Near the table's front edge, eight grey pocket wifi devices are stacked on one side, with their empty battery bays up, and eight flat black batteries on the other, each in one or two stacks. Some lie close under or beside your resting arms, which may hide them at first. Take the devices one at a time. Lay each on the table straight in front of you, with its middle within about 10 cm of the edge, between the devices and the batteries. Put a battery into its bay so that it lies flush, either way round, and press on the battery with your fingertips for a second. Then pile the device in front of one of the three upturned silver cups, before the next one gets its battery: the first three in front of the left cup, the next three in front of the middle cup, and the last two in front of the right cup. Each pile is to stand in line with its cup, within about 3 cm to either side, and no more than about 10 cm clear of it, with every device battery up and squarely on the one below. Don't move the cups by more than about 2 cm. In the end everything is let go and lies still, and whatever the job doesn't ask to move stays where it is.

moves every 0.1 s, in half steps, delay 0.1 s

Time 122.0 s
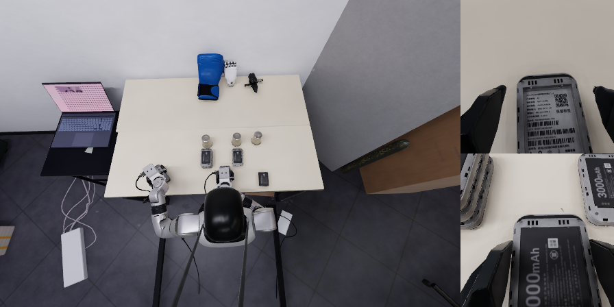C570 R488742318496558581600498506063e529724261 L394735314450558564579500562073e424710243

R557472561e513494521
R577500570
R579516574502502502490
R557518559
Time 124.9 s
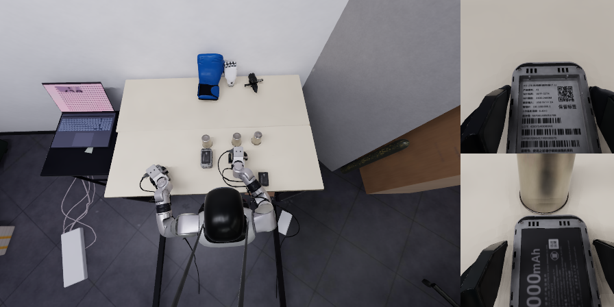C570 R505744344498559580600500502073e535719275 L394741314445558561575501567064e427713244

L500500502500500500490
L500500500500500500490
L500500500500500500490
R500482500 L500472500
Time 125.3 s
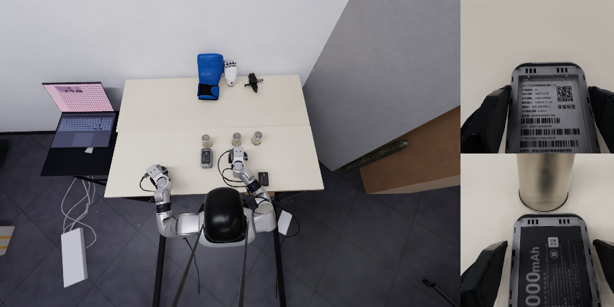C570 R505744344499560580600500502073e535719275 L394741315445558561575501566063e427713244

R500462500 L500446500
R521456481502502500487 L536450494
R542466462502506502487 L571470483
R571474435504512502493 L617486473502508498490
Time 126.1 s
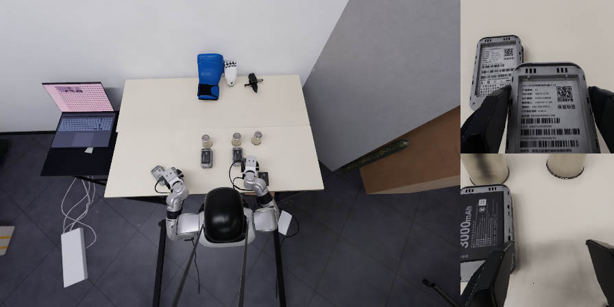C570 R525739327509561579600497491061e546721259 L421733309451557566581501559063e436719240

R594502420508502504500 L665514491500538500490
R571500443508500504500 L666522495498538500490
R549494468510500502500 L668526498498538500490
R522488493510498502500e507482468 L612516499500526500490e536510508
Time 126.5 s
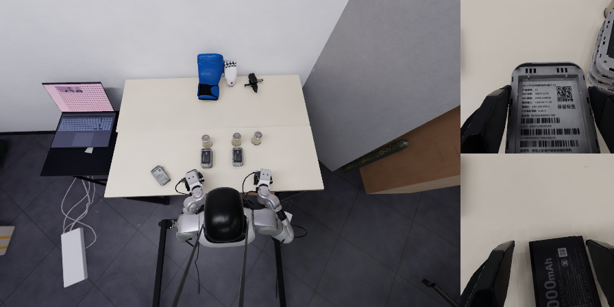C570 R540742313509562578599499489061e557715239 L449736308466558575591501540063e444722239

R512492497e503492484 L556508497500514500490e510502504
R504492502 L576512501500518498490
R504498498e502496498 L570512501498516496490e515504515
R504500498e502496498 L550510498498512496490e507502512
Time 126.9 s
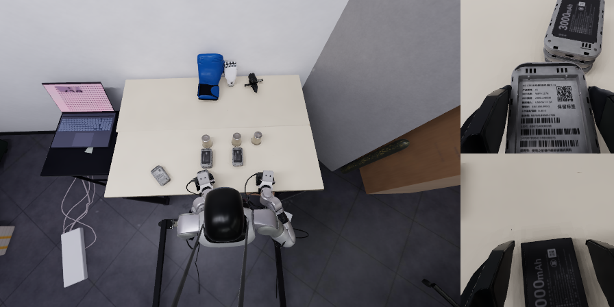C570 R542741313508559580599500490061e557713236 L462738309474557578595502530063e448724241

R504500496e502496498 L516504495e490498508
R502500496e502498498 L514504495e488498509
Re502498500 L516502495e487498511
Re500500502 L516504495e487498511
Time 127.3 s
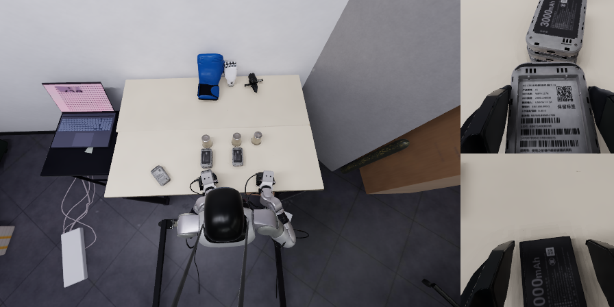C570 R542741312508559580599500490061e558713236 L464738309475556579596502528063e447724243

Re500500500 L512502497e485496513
L562512503498514498490
Re502500502 L558512503500512500490e515504525
Re502500502 L538508500500508502490e503500522
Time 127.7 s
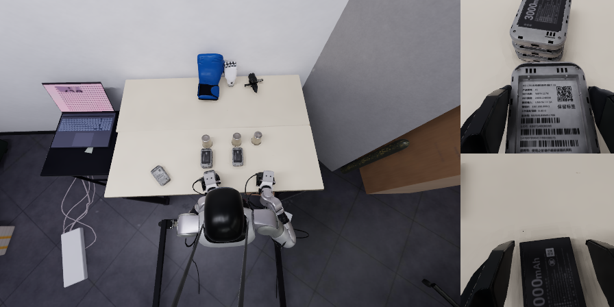C570 R542740312508559581599500490061e558712236 L471739309481558579597500524063e447724246

L553518514500512504490
Re502500502 L551516514500512502490e519502527
Re502500502 L534514508498508500490e507500520
L549518514500512502490
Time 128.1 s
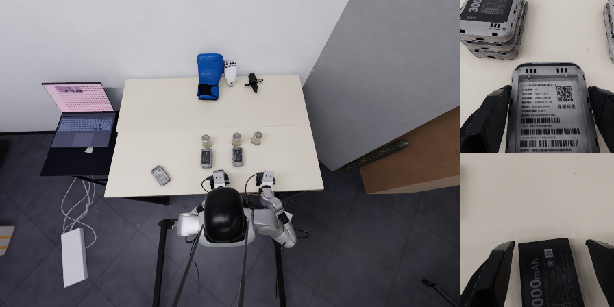C570 R543740312509558581599500489061e558712236 L480742310487558580599500516063e451724251

L553522534502516500490
L540528544500518502490
L501518530502508504490
L495508516
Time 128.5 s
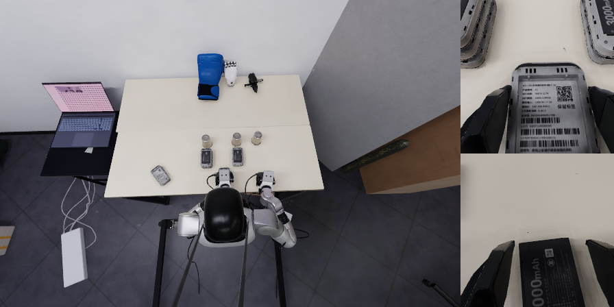C570 R542740312509558581599500490061e558712236 L487745315494558581600501507063e453724255

L496502506
L496500504
L496498504
L496496504
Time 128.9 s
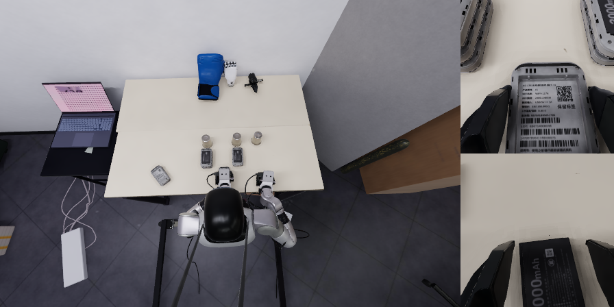C570 R542740312509558581599500490061e558712236 L487746316495558581600501506063e452724256

L496496504
L498498502
hold
hold
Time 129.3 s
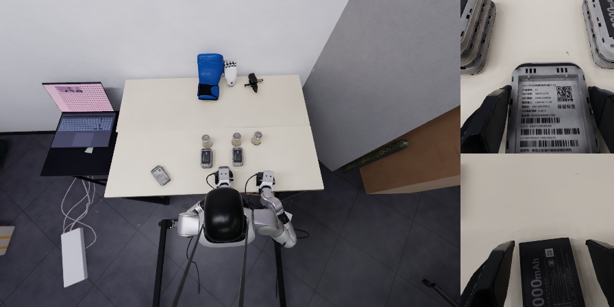C570 R542740312509558581599500490061e558712236 L486746317494558582600501507063e452724256

hold
R498506498502488500500 L500510498
R496512496504476500500 L500520498498498500490
R498524500504480500500 L500518498
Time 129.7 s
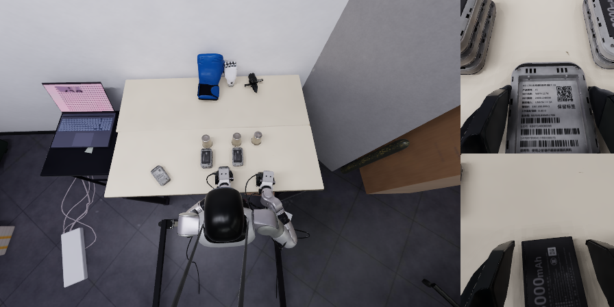C570 R542741312504559581600501494061e559711235 L487746317494558581600501507063e452724256

R500530504504490500500 L498510498
R500522506 L502502498500500500514
R502510502 L500502498500500500511
L500502498500500500507
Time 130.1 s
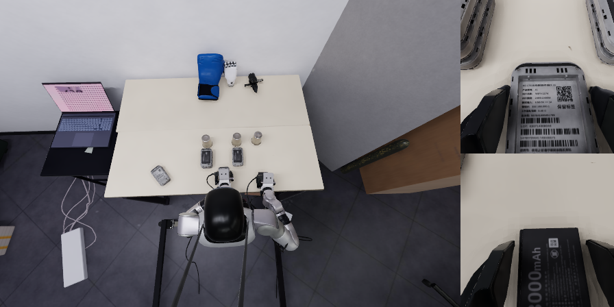C570 R542745311499558582600501500061e559710233 L486748317493558581600501508069e452724256

hold
hold
hold
L500482500
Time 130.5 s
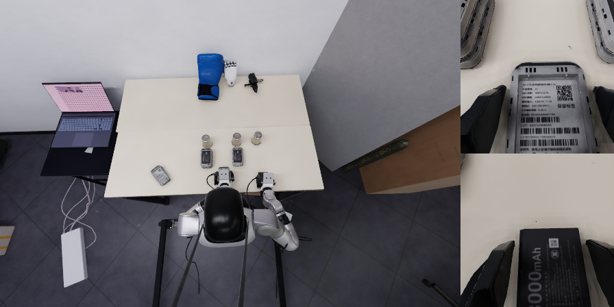C570 R542746312499558582600501501061e559710233 L486748317493558581600501508073e452724256

L502462500
L470462495500494500500e501502486
L438472491500488500500e483502469
R500500500500500500477 L391480485500478500500
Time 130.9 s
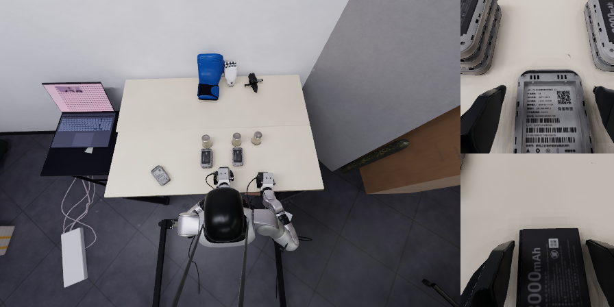C570 R542746312499557582600501501061e559710233 L484744316492559581600501510073e451724255

R500500500500500500477 L364474488502474502500
R500500500500500500487 L357472486502472498500
R500498500500500500490 L356470490502472496500e444480453
R500482500500500500490 L354472493502472496500e448476458
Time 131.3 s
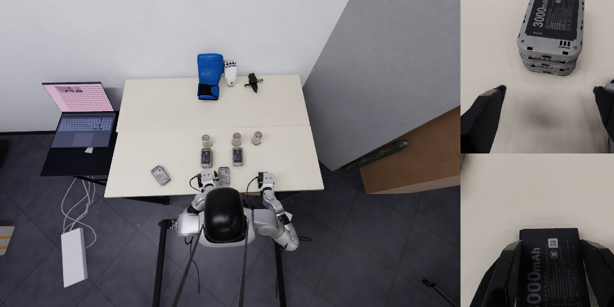C570 R542746312499557582600501501048e559710233 L460741313478559578597502526073e442722246

R500464500500500500490 L352470497502470498500
R464458502 L348472499504470500500
R430466503 L350476501502470498500
R380478501 L344488505502468498500
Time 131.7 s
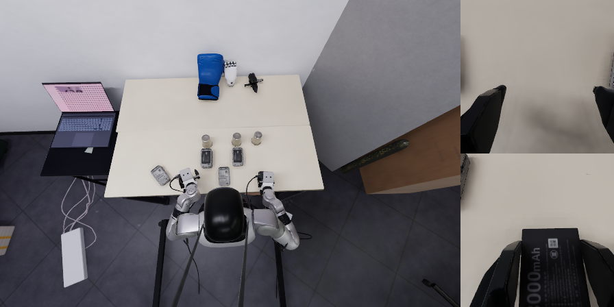C570 R540740312501557582600500499048e558711235 L435737312465558573591502542073e433717241

R352490493 L341492509502468498500
R334496491496492502490e405564570 L339504509502466498500
R336498489498488502490e399546562 L337508511502466498500
R336516489496486504490 L371506510502472500500
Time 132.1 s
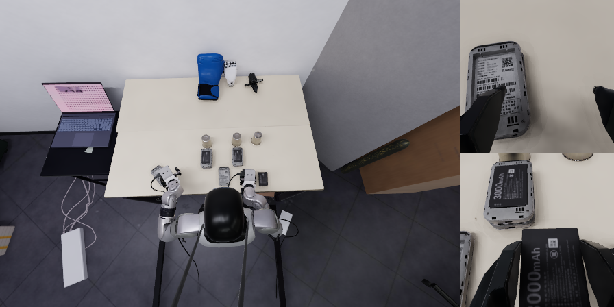C570 R514737314498556583600504500048e545722246 L409738313454559566582501557073e426712240

R392516489498488502490e441514527 L420496504502482502500e487490515
R450512492500492498490e485502519 L464492500502492502500e494494506
R488502495e511498517 L480486501e496496502
R486496497e507498516 L484484501e496496502
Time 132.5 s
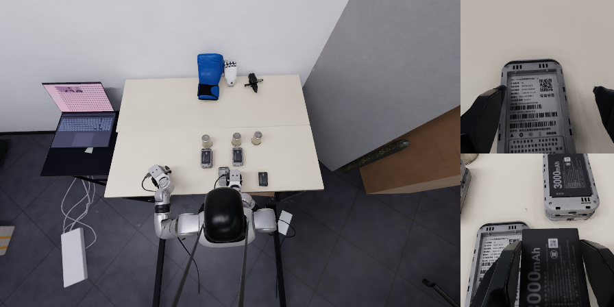C570 R500739313495556582600504503048e536725251 L398740314449560561577500564073e424711243

R486498495e509498518 L484484501504498504500e496496500
R488498495e509498518 L486484501e496496500
R436506497500494506490 L472492503502494502500
R438508499500494504490e467504521 L474496503502494502500e494494508
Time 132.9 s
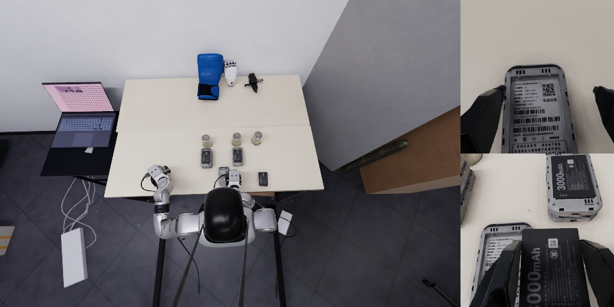C570 R497739313493556582600505505048e537725254 L397739314448559561576500565073e424711243

R462508500e483500521 L482498501e496496504
R484516501502498498490 L494498500
R482510499e497498512 Le500500500
R488506499e501498514 Le500500500
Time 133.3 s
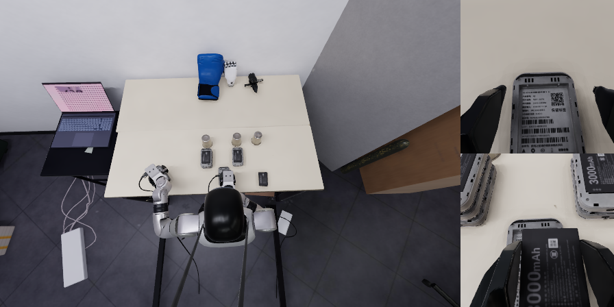C570 R490741312490557582600507507048e534725257 L394739315446558561575500567073e424710243

R480508503
R484510501
R488508499
hold
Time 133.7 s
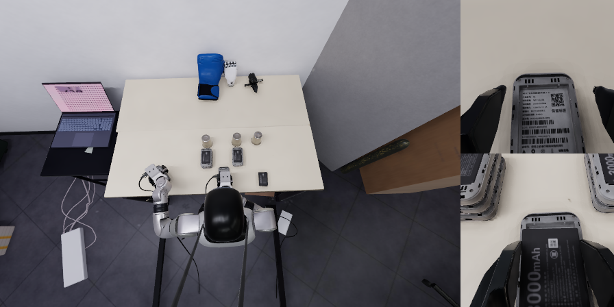C570 R487743312489557582599507508048e532725258 L394738315446558561575500566073e424710243

hold
R500496504
R500496504
R502498502
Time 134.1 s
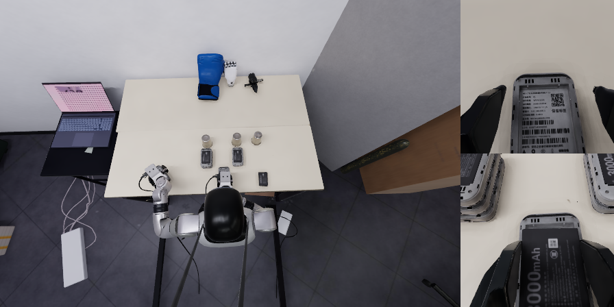C570 R487743312489556582599507508048e532725258 L394738315446558561575500566073e424710243

hold
hold
hold
hold
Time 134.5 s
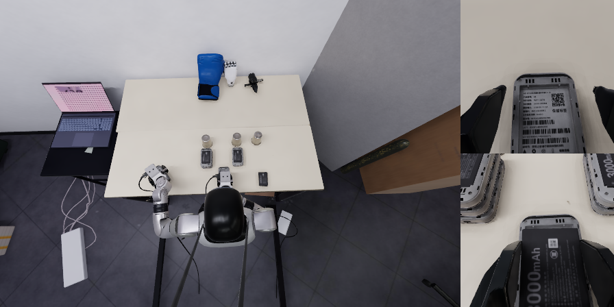C570 R487743313490556582599507508048e532725258 L394738315446558561575500567073e424710243

R493502518504502502490
R488506536508506504490
R491506530508506504490
R499506514504504502490
R506504500
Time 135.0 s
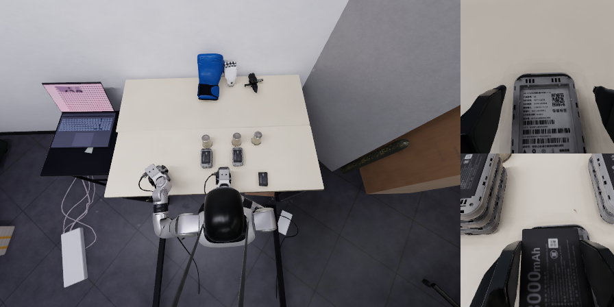C570 R485744316490553584599509506048e531725260 L394738315446558561575500567073e424710243

R508506494
R510506492
R506502492
R508502490
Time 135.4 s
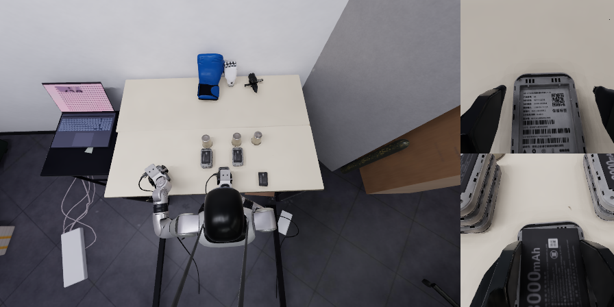C570 R487745316491553584599509505048e532725259 L394738315446558561575500567073e424710243

R504502492e506500492 Le500500502
R506504492
R504504494
R504504494
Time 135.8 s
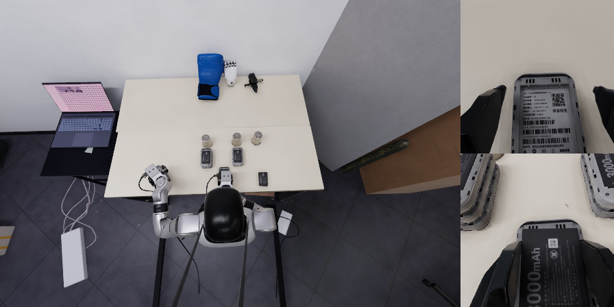C570 R487745315490552585599509506048e533725258 L394738315446558561575500567073e424710243

R502504496498500498514
R502504496498500498508
R502504496
hold
